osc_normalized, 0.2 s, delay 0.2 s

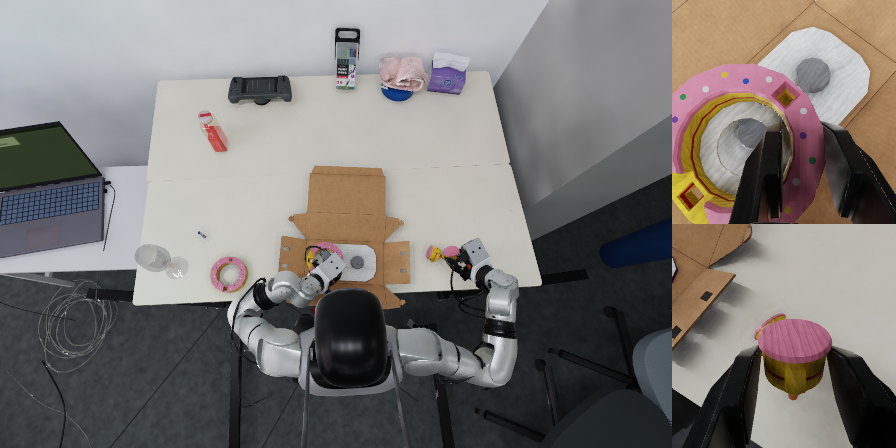R 226 -307 94, 62 38 -69, 47 -88 -7, 39. L 205 17 71, 43 -52 -74, -78 -62 -1, 22. Camera 34 27 1016, 31 -1 -95, -4 -100 0

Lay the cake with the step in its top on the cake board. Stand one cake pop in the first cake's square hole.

[-0.005, 0.045, 0.016, 0.055, -0.083, 0.035, 1.00, 0.003, -0.136, -0.001, 0.001, 0.000, 0.000, 1.00]
